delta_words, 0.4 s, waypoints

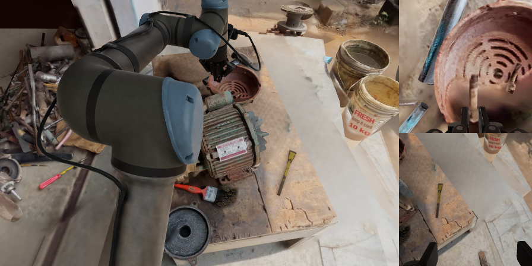R 340 342 108, 20 87 45, 91 0 -40, 87. L 70 684 707, 11 99 6, 89 -7 -45, 13. Camera 781, 0 83 56, 100 0 0

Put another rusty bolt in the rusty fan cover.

L right 40 down 2 away 10 tipaway 2 cw 2 tipright 2 close 13
